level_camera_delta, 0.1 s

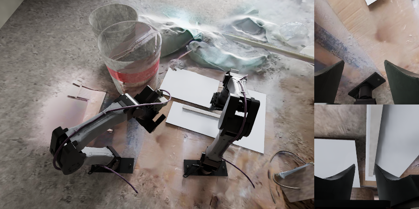R 302 822 497, 1 100 2, -32 2 -95, 42. L -50 753 360, 31 91 27, 67 -1 -74, 86. Camera 896, -1 85 53, 100 1 0

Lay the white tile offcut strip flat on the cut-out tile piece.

R507526479498500501512 L500500500500500500501
